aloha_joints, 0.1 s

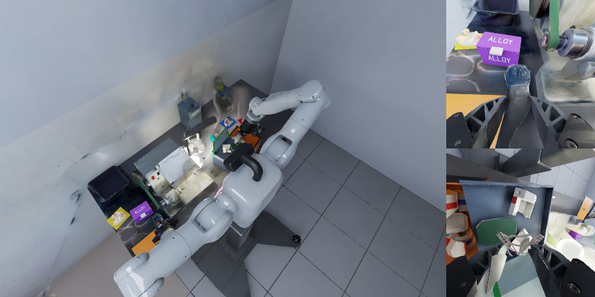R joints -89 34 57 -122 -60 -37 -25, 282 -273 198, 11 53 -84, -16 84 51, 36. L joints -89 -22 159 -135 -86 -26 22, 254 330 76, 68 -11 -73, -6 -99 9, 34. Camera -181 348 1260, 38 -41 -83, -72 -69 1
[-1.553, -0.382, 2.775, -2.357, -1.496, -0.461, 0.382, 0.43, -1.551, 0.590, 0.995, -2.134, -1.041, -0.653, -0.435, 0.45]

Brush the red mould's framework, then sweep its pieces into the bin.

[-1.558, -0.724, 2.615, -2.306, -1.810, -0.341, -0.152, 0.30, -1.551, 0.590, 0.995, -2.134, -1.041, -0.653, -0.435, 0.31]
